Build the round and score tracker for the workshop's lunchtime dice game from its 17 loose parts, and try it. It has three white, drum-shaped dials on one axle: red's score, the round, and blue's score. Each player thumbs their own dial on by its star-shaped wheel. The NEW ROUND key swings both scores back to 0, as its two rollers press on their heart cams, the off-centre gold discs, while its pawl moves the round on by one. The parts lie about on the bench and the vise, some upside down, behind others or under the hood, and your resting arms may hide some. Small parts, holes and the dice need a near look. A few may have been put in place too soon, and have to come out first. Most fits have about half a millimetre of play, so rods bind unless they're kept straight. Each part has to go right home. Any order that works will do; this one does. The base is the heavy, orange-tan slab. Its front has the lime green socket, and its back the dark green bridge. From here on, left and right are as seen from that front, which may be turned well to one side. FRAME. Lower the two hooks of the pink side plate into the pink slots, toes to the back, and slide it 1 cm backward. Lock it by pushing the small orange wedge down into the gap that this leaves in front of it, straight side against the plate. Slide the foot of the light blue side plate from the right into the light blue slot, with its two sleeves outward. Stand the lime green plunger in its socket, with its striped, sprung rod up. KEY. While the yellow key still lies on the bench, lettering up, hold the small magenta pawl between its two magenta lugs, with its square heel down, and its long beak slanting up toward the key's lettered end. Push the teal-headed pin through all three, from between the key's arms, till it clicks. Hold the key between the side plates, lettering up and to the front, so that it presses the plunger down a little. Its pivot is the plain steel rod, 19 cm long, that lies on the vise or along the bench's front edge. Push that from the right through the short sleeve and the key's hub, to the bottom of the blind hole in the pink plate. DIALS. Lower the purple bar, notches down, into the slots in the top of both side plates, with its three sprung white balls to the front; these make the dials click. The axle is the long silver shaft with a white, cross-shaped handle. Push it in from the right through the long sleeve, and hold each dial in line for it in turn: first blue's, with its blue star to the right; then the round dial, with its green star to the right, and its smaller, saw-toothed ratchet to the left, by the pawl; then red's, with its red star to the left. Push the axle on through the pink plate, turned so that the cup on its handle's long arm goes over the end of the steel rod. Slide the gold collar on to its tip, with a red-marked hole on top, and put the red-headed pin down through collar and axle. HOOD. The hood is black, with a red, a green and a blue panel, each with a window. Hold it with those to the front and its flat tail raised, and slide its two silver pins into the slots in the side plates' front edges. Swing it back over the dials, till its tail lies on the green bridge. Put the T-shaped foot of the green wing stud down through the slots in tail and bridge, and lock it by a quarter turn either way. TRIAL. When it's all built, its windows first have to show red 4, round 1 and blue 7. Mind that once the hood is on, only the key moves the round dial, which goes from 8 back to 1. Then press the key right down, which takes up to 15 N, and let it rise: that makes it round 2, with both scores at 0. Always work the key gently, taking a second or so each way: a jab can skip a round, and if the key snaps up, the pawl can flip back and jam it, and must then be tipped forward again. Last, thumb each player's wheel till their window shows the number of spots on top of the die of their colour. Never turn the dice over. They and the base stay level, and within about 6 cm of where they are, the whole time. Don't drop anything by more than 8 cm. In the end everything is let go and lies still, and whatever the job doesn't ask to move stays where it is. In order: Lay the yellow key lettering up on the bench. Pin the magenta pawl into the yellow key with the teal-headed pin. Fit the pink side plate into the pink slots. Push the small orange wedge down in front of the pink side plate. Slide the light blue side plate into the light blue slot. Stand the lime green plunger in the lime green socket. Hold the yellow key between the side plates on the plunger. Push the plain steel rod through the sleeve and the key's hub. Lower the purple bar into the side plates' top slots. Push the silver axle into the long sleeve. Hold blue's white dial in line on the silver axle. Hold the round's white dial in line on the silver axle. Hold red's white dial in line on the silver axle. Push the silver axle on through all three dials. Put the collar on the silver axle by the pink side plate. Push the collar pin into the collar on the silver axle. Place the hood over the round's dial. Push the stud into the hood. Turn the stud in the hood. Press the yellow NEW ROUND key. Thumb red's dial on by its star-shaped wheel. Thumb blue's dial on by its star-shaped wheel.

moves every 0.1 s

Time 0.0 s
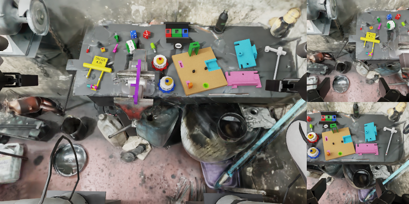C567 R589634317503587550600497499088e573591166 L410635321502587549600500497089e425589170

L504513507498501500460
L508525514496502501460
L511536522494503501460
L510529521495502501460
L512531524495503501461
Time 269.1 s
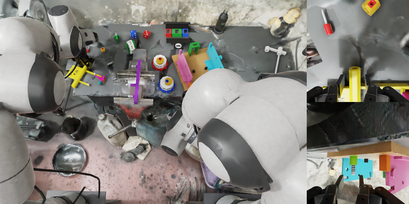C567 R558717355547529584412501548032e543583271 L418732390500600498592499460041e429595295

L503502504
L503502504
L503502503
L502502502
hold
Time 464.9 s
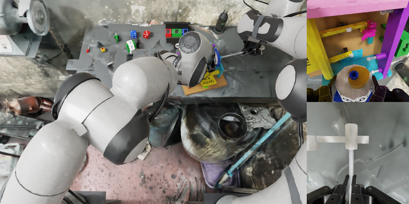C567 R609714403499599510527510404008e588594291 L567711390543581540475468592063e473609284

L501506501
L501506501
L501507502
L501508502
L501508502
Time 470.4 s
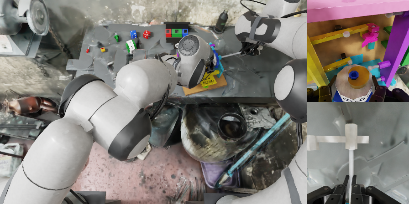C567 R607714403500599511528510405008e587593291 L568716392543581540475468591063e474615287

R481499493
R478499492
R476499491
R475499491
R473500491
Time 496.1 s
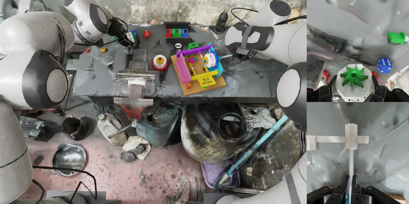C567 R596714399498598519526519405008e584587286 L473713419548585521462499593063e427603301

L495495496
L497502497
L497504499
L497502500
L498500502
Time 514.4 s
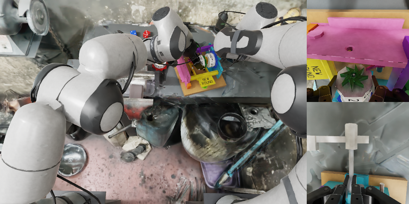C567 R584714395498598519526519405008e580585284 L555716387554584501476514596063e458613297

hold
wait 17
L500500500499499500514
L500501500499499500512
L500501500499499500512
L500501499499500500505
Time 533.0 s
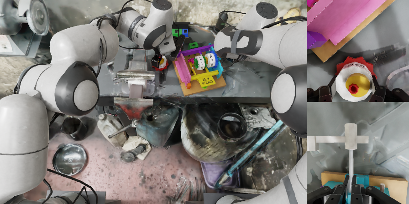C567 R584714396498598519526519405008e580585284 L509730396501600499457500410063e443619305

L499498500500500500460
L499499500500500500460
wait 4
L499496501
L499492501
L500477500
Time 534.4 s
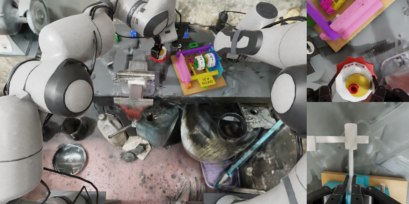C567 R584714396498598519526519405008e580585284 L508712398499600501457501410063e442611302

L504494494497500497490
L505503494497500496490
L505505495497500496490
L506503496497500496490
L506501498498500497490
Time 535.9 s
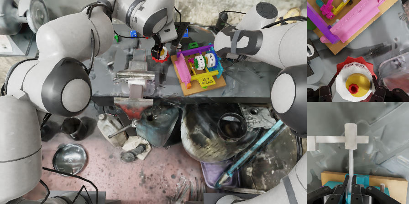C567 R584714396498598519526519405008e580585284 L509712396502600498457499410063e441610302

hold
hold
hold
L498483499500500500514
L496466499
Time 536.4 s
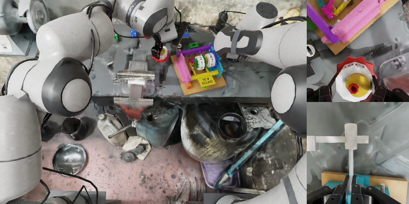C567 R584714396498598519526519405008e580585284 L510711397502600498457500410066e441610302

L491449498
L484438495500500501493
L473432490500500501486
L464431486500500501488
L452438480500496502500
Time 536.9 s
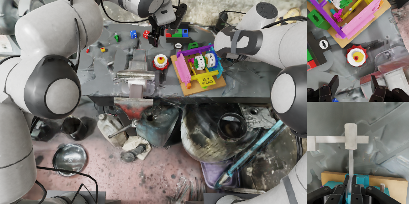C567 R584714396498598519526519405008e580585284 L505689398504600499458501409062e437601298

L442445475500492503500
L440459472500490503500
L441471470499489503500
L444480469499488503500
L459490474500491503500
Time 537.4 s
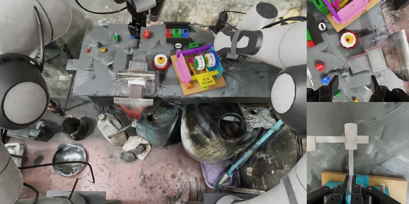C567 R584714396498598519526519405008e580585284 L487674393504600498467499406062e428587289

L460494475501490503500
L458496475501489503500
L453496476502488502500
L461497481503490502500
L459500481503489502500
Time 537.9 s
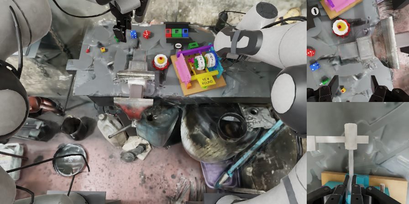C567 R584714396498598519526519405008e580585284 L474671388503600496476497403062e424580282

L457503480503489502500
L452505479503488501500
L460505483504489501500
L457507483504489502500
L455510481504489502500
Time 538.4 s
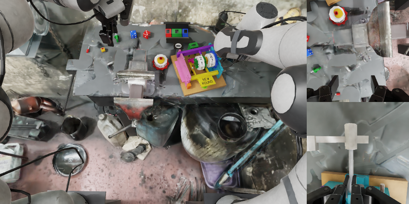C567 R584714396498598519526519405008e580585284 L461673384503600497485497401062e421576275

L451513480503488502500
L460510483503490502500
L459513483504490502500
L459516483504490502500
L455520481504489502500
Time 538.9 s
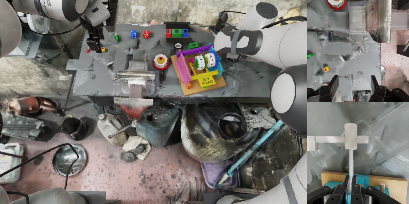C567 R584714396498598519526519405008e580585284 L448678380503600497495497400062e419573270

L463515483503491502500
L463518483503490502500
L463521483504490502500
L460526483504488502500
L467520485504490502500
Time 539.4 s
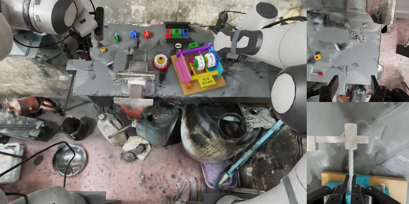C567 R584714396498598519526519405008e580585284 L436686376502600497504497400062e417572268

L468524485503490502500
L469527485503490502500
L467532485504490502500
L473526488504492502500
L474530489503494502500
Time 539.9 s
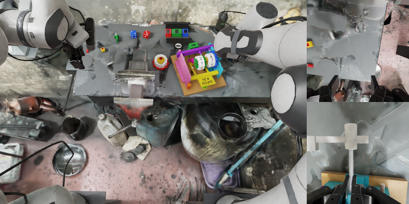C567 R584714396498598519526519405008e580585284 L427696373502600498511497401062e415572269

L476535491503495502500
L474542492503496502500
L478535494503497502500
L480538495503498502500e496508512
L483538496503498503500e497509514
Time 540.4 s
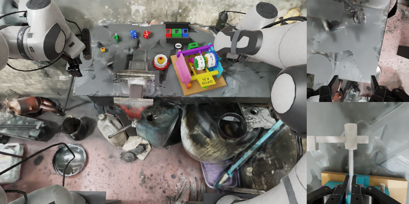C567 R584714396498598519526519405008e580585284 L421708371503600498514497401062e412575272

L484538496503499503500
L487534496503499503500
L489529497503499503500
L491524498503499503500
L493520499503499503500
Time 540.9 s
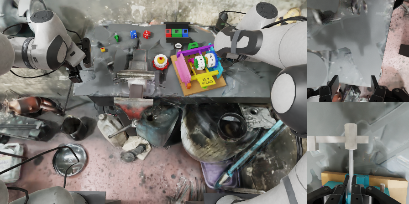C567 R584714396498598519526519405008e580585284 L419719370503600498513498401062e410579278

L494516499503498503500
L494514499503498503500
L493513499503498503500
L493512499503498503500
L493512499502498502500
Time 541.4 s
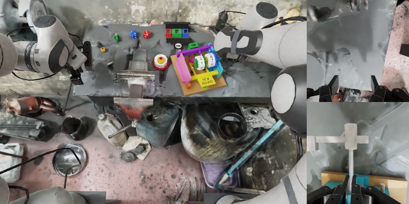C567 R584714396498598519526519405008e580585284 L418723370503600498513498401062e409580280

L494511499502498502500
L494508500503498502500
L494505501503498503500
L494503501503498503500
L494502501503498503500
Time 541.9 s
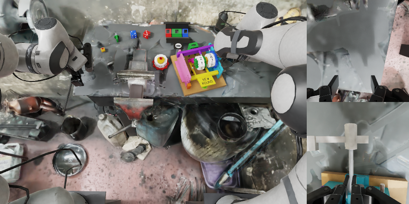C567 R584714396498598519526519405008e580585284 L418725369503600498514498401062e409581281

L494501501503498503500
L495502500502499502500
L497502498
L499501497
L499500497
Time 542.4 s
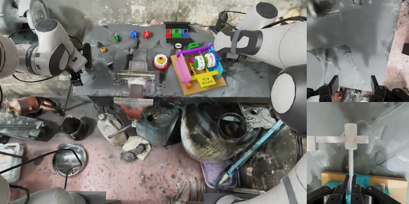C567 R584714396498598519526519405008e580585284 L417726370501600500515500401062e409581281

L500499498
L500498499
L500498499
L500498499
L500498499
L500498499
L500498499
L500498499
L500498499
L500498499
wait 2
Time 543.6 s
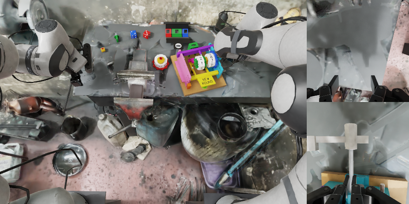C567 R584714396498598519526519405008e580585284 L417726370501600500515500401062e409581281

hold
hold
hold
L494478505502500502518
L487456511503500505518
L482436513505500507516
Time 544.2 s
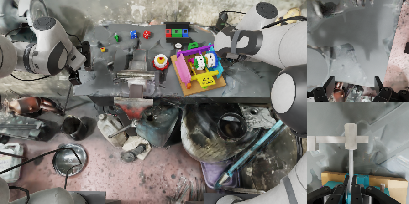C567 R584714396498598519526519405008e580585284 L415720372499600503515503401078e410579278

L479424511505500508506
L487421513504501508500
L496424515503502507500
L514433522502504505500
L528442529501506502500
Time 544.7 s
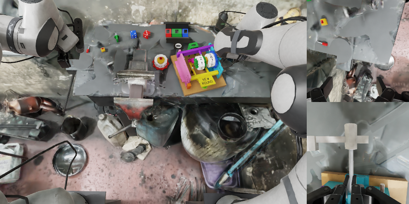C567 R584714396498598519526519405008e580585284 L413692379490599512512513402081e416571266

L542452534500508500500
L549460536499510498500
L549470533498509497500
L546478530497509496500
L543485529497509496500
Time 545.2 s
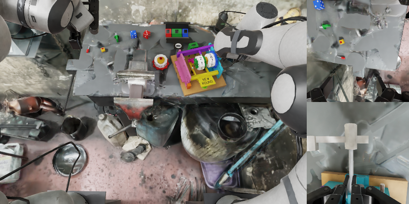C567 R584714396498598519526519405008e580585284 L430676389490598516502516401081e420570265

L530494523497506496500
L532497522496506495500
L535497521496507495500
L541494523496508495500
L534496519496507496500
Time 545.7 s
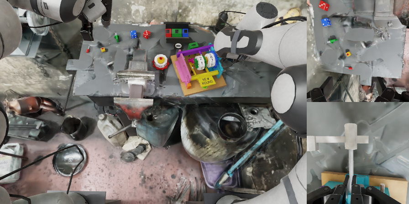C567 R584714396498598519526519405008e580585284 L443671394493598517495516401081e422572270

L536497518496507496500
L538497518496508496500
L543497519496509496500
L534499516496507496500
L536501516496507496500
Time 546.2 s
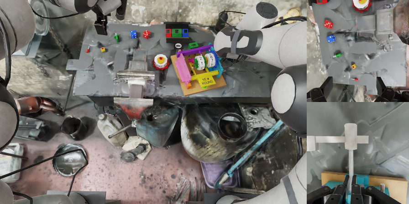C567 R584714396498598519526519405008e580585284 L457668398497599516488516402081e424575274

L537502515496508496500
L543502516496509496500
L534503514496507497500
L536504513496507497500
L537505513496508498500
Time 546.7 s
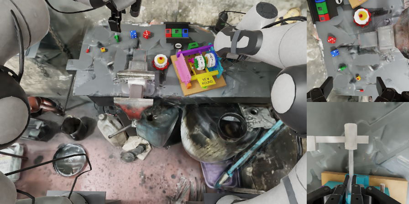C567 R584714396498598519526519405008e580585284 L471667400501599515481515403081e426578279

L542506513496509498500
L533507512496508498500
L535510511496508498500
L536512510496508498500
L541513509496509498500
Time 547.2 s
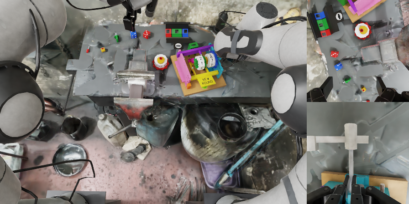C567 R584714396498598519526519405008e580585284 L485667401503599514472514405081e430582284

L532512508496507498500
L533516507496507499500
L534519507495507499500
L539523506495508499500
L530520507496507499500
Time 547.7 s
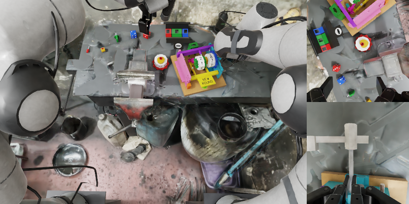C567 R584714396498598519526519405008e580585284 L499671400504599512465513407081e435588288

L528527506496506499500
L525532506495506499500
L527538505495507499500
L523546505494506500500
L517552505494504500500e516536522
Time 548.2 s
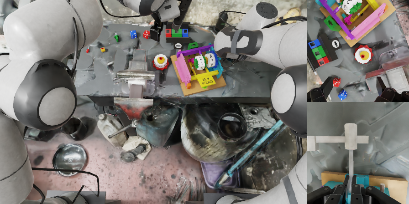C567 R584714396498598519526519405008e580585284 L510682398505600509458510410081e440594293

L510555507494503500500
L504542509496502500500
L501542509496502500500
L500544509497501499500
L499549509497501500500
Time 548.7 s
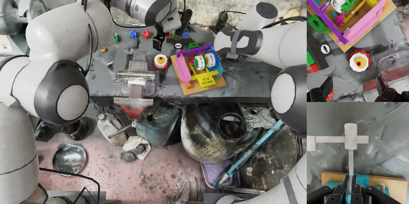C567 R584714396498598519526519405008e580585284 L511696397503600503457504410081e443602297

L499553508
L499552508498501500500
L499547507
L499537508
L499531508499500499500
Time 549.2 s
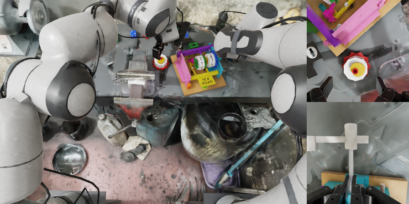C567 R584714396498598519526519405008e580585284 L511711396502600500457501410081e444607300

L498526507
L498523507
L498522508499500500500
L498521507
L499521507
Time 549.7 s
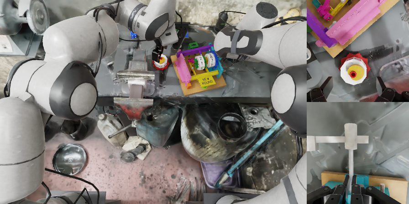C567 R584714396498598519526519405008e580585284 L510715395502600499457500410081e444610301

L499521507
L499521508
L499518508
L499515509
L499513509
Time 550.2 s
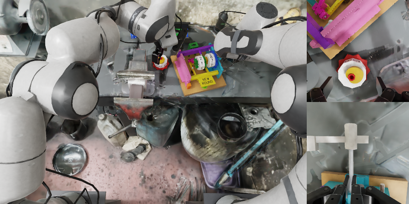C567 R584714396498598519526519405008e580585284 L510718395501600499457499410081e444611302

L499511509
L499511509
L499511508
L500511507
L500508505
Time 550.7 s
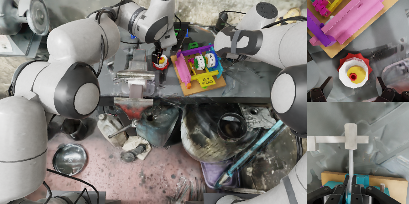C567 R584714396498598519526519405008e580585284 L510720397502600499457500410081e445613302

L501504503
L501500502
L500498501
L500497499
L499498498
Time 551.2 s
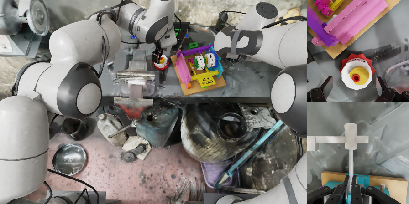C567 R584714396498598519526519405008e580585284 L510721398502600499457501410081e445615303

L498499498
L498499498
L498499498
L498499498
L498499498
L498499498
L498499497
L499499497
L499499497
L499499497
L499499497
L499499497
L499502497
L499504497
L499507498
L499508499
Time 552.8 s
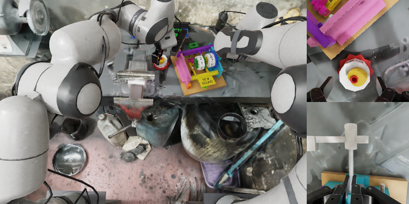C567 R584714396498598519526519405008e580585284 L510722397502600499456500410081e445614303

L499510500
L500511501
L502512502
L503512504
L504513505
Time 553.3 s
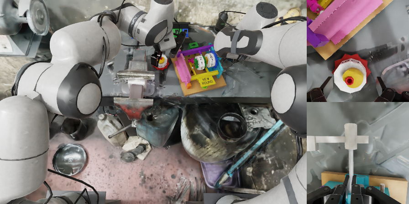C567 R584714396498598519526519405008e580585284 L509725395501600497456498410081e445615303

L505514506
L505516507
L506517508
L506514508
L507511508
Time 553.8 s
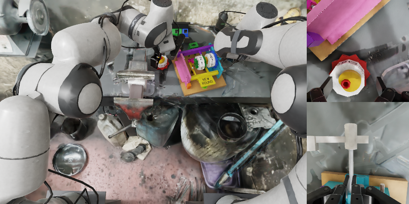C567 R584714396498598519526519405008e580585284 L508727395500600497456497410081e445616304

L507509509
L507509508
L507509508
L506508507
L505508505
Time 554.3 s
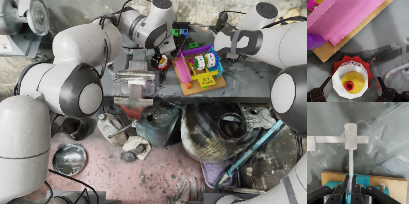C567 R584714396498598519526519405008e580585284 L509729396502600498456499410081e445617304

L503504505
L502499504
L500496504
L500495502
L499496500
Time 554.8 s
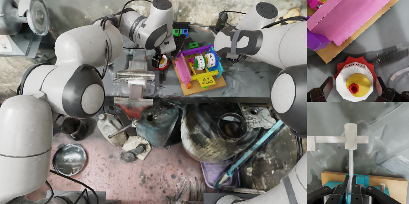C567 R584714396498598519526519405008e580585284 L510730397503600500457501410081e446618304

L499498498
L499499497
L498500497
L498500497
L498500497
L498500497
L498500497
L498499497
L499499498
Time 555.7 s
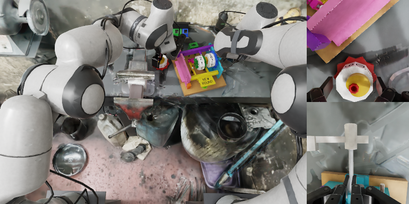C567 R584714396498598519526519405008e580585284 L510730397502600499457500410081e446618304

L499499498
hold
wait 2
L500499499499501500460
L499499499499501500460
L500499499499501500460
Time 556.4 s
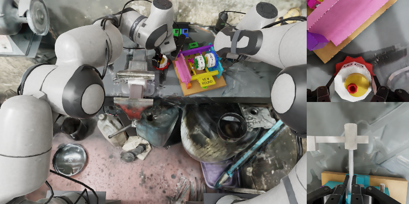C567 R584714396498598519526519405008e580585284 L510730397502600499457499410065e446618304

L501498500500501500460
L501498500500501500460
L501498501500501500460
L501498501500501500460
hold
hold
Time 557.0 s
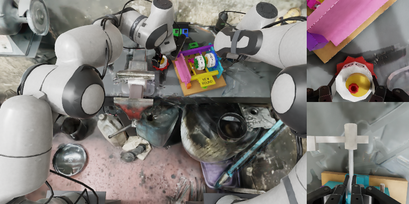C567 R584714396498598519526519405008e580585284 L510729397501600498457499410063e446618304

hold
hold
L500497500
L500493500
L500480500
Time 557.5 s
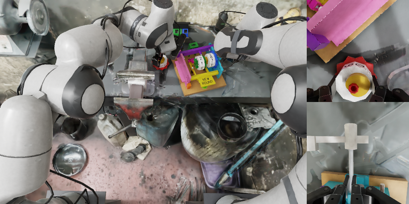C567 R584714396498598519526519405008e580585284 L510728397501600499456499410063e446618304

L500468500
L500472499
L499480499
L499492498
L499501497
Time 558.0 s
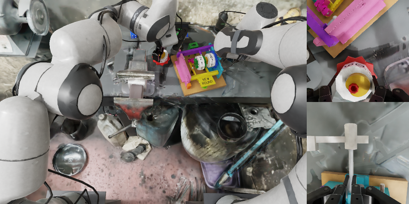C567 R584714396498598519526519405008e580585284 L510719398500600500456500410063e446614303

L499504496
L500505496
L500504497
L501503498
L502501499
